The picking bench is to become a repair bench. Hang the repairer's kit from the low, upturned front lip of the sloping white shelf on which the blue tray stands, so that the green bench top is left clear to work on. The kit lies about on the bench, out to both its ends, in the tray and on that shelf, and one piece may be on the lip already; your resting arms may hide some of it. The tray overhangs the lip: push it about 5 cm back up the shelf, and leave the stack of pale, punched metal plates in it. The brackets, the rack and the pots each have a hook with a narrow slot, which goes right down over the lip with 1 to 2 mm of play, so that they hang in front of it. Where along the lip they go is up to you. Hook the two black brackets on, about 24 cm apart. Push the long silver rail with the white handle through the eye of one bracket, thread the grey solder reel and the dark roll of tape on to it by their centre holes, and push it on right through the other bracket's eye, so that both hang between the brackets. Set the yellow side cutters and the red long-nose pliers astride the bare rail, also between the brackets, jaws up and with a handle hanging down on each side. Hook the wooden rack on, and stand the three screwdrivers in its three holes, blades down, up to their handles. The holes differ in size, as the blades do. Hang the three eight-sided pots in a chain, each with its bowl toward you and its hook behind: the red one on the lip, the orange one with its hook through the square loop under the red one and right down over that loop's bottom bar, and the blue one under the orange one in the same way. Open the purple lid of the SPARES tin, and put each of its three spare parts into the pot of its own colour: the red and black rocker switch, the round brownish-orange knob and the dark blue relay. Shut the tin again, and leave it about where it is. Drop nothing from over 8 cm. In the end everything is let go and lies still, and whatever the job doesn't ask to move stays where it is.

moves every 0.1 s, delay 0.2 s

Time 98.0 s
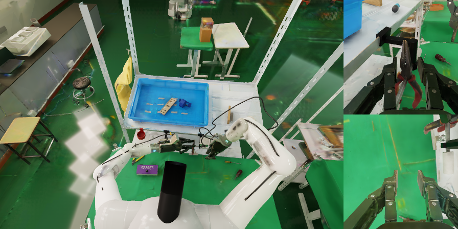C550 R561759381479597512521493597032e604654319 L543759401596516523522503403032e414729335

L472488490510504508508
L466500485517509515522
L463512479524513522518
L460518478528517526528
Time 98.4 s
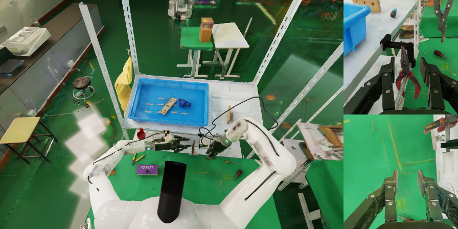C550 R561759381479597512521493597032e604654319 L532754397596523519514519403045e406720335

L459520476529520527520
L457521477527522526518
L457522476526523526509
L454524482524523526505
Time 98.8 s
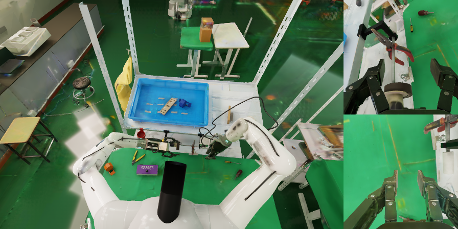C550 R561759381479597512521493597032e604654319 L515761388586550508475556421074e400706336

L451526487522524525500
L445530499520521524500
L442534508519519522500
L439536513517519521500e501497502
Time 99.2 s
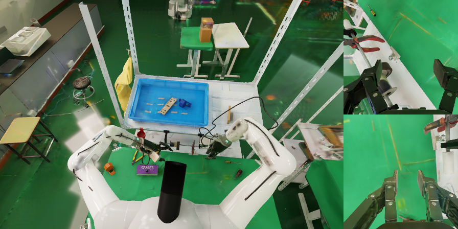C550 R561759381479597512521493597032e604654319 L495771384567575504433562458079e399697337

L437537515515518520500
L439537516514519520500
L438538515513520521500
L438537516512521521500
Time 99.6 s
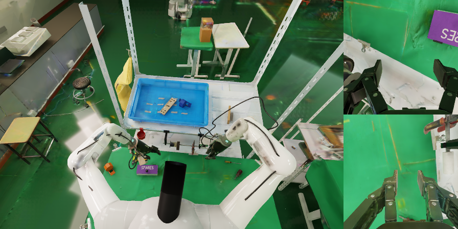C550 R561759381479597512521493597032e604654319 L470785391545589508411545496079e399695338

L438536516511522520500
L440535515509522520500
L443534514508522519500
L459525511505516514500
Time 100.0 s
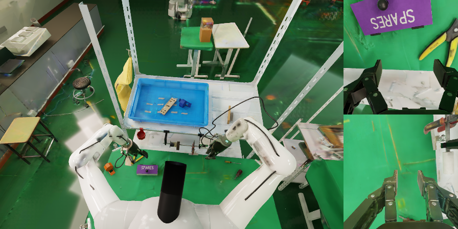C550 R561759381479597512521493597032e604654319 L446799399522597514407516533079e400696339

L471517507503510510500
L487508505502505505500
L494503501
hold
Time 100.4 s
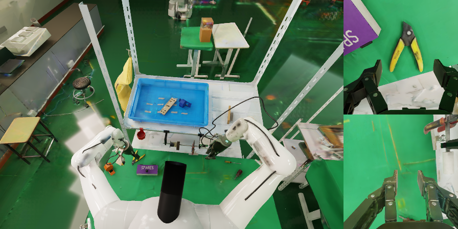C550 R561759381479597512521493597032e604654319 L434807403510598517413500549079e401697339

L498501500
L498501500
L498501500
L497501500
L497501500
L497501500
L497501500
L497501500
L498501500
hold
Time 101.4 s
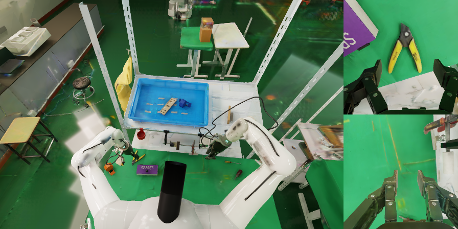C550 R561759381479597512521493597032e604654319 L434807403510598517413500549079e401698339

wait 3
L501506501
L502512501500501500500
L503518501
L503519502
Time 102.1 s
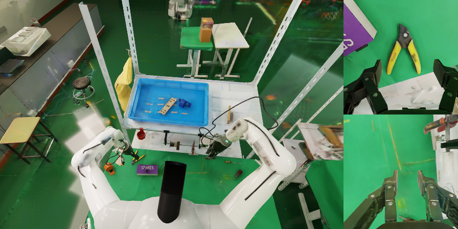C550 R561759381479597512521493597032e604654319 L434809403510598517413500549079e402699339

L503518502500501501500
L503510501
L503508501
L502509502
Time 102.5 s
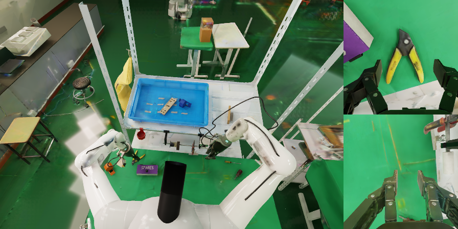C550 R561759381479597512521493597032e604654319 L435816403509598517413499550079e403702340

L502509501
L501507501
L501506501
L501507501
